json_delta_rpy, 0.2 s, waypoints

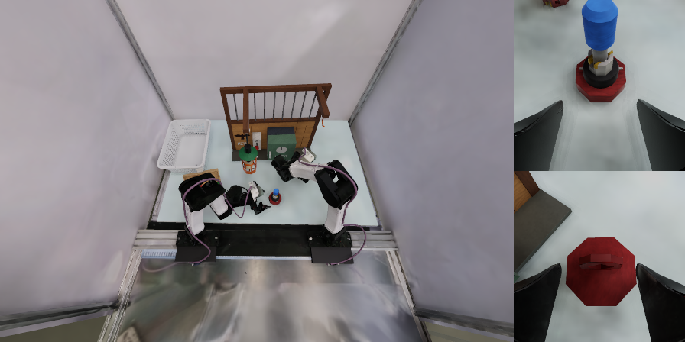R 349 -227 81, 58 -73 -37, -78 -62 0, 82. L 193 -13 39, 27 -93 -24, -96 -28 0, 84. Camera -180 7 961, 50 2 -86, 1 -100 -2

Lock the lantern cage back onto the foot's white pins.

{"right": {"position": {"x": 0.9, "y": -4.5, "z": 5.1}, "rotation": {"roll": -0.1, "pitch": -1.3, "yaw": 0.3}, "grip": 0.98}, "left": {"position": {"x": 0.0, "y": 0.0, "z": 0.1}, "grip": 1.00}}
